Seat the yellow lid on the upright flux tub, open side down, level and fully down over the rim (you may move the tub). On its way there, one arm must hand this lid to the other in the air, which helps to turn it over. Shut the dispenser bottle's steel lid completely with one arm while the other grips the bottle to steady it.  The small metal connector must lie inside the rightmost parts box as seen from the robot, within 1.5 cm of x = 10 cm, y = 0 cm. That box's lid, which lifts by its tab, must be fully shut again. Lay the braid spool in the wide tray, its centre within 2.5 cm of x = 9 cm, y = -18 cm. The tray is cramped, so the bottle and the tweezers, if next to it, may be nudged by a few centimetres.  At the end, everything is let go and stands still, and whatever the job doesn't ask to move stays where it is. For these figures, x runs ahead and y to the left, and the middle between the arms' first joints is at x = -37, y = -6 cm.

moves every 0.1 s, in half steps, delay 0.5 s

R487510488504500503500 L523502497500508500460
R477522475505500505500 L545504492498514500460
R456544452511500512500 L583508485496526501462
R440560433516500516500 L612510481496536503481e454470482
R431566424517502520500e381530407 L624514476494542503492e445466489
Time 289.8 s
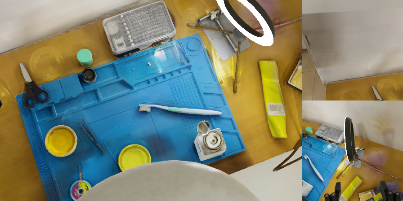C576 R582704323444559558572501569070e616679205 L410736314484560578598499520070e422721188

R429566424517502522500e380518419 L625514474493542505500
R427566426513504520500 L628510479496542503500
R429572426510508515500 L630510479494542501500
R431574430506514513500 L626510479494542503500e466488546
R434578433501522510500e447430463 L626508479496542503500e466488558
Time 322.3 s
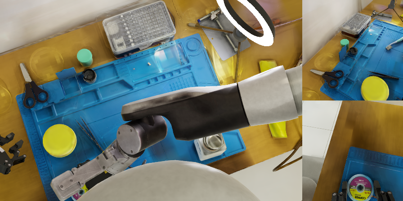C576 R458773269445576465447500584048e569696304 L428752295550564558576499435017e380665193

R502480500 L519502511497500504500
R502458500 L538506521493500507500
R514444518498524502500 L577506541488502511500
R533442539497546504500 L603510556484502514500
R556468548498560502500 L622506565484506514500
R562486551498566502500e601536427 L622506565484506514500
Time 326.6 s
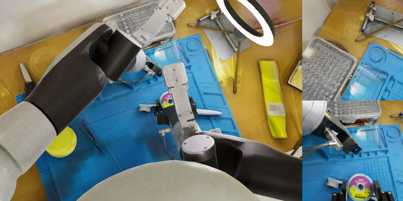C576 R510764318485576563597500523048e596718257 L499773343524593527575499434017e436685269

hold
L498504500500500502494
L498504500500500502494
L498504500500500500491
L498502500500500500492
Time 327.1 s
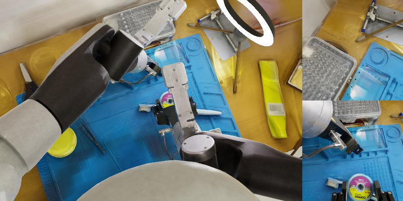C576 R510764318485576563597500523048e596718257 L500774344524593527575500434017e438684270

L498502500498498500494
L498500500498498500495
L498500500500500500495
L498500500500500500495
L500500500500500500504
hold
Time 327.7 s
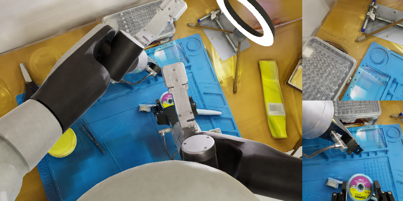C576 R510764318485576563597500523048e596718257 L500775344524593527575500434008e438684270

L495482495
L489464488
L471444478502490498500
Re492510473 L450434463504482499500
R485494518500504500500e462528471 L425454445507470495500
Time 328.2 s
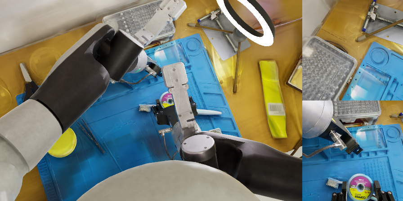C576 R510764318485576563597500523048e596718257 L500775344524593527575500434008e436685269

R470494528498510502500 L410476437509458493500e394536421
R441480565500518502500 L400492432507450493500e405534413
R419470590500522500500e294566444 L395488440511448495500
R432498572497526504500e327538463 L396496448511444495500
R457532551495524505500 L397502456511440493500
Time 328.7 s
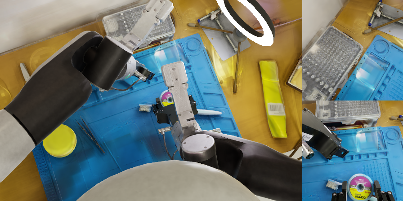C576 R509763319486576563597499522048e593720255 L491764337520593532582502443008e424686264

R487544535498518500500 L425502470509454495500
R499538524500514500500 L449504477504468497500
R503524510500508500500e477500489 L479498491503484496500
R503508504e484500486 L494498497
R503506496 L502496502
